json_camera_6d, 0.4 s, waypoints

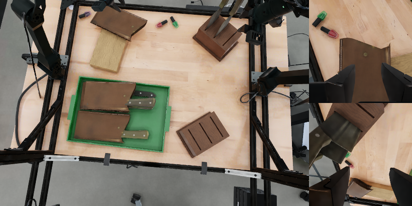R 302 -279 766, -35 -1 94, -15 99 -5, 43. L -136 -389 882, 49 44 75, -50 85 -18, 28. Camera 967, 1 -20 -98
{"right": {"position": [0.302, -0.279, 0.766], "rotation": [0.924, 0.163, 0.345, -0.155, 0.987, -0.052], "gripper": 0.043}, "left": {"position": [-0.136, -0.389, 0.882], "rotation": [0.721, 0.287, -0.631, -0.495, 0.850, -0.180], "gripper": 0.028}}

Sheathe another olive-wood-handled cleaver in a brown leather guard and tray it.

{"right": {"position": [0.333, -0.329, 0.757], "rotation": [0.720, 0.580, 0.381, -0.585, 0.803, -0.116], "gripper": 0.048}, "left": {"position": [-0.136, -0.389, 0.882], "rotation": [0.721, 0.286, -0.631, -0.495, 0.850, -0.181], "gripper": 0.028}}
